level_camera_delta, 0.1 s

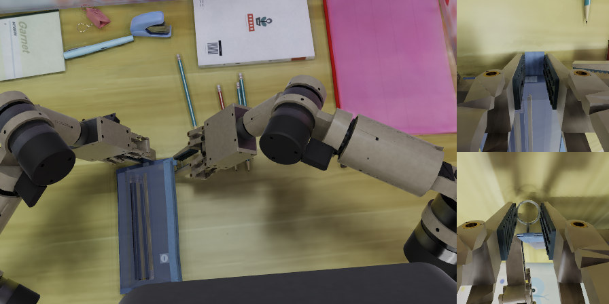R -84 861 290, -61 79 -5, 9 0 -100, 22. L -154 856 303, 39 91 14, 91 -40 8, 17. Camera 901, 0 94 34, 100 0 0

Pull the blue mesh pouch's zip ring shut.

R501500500500501500514 L500500500500500500483
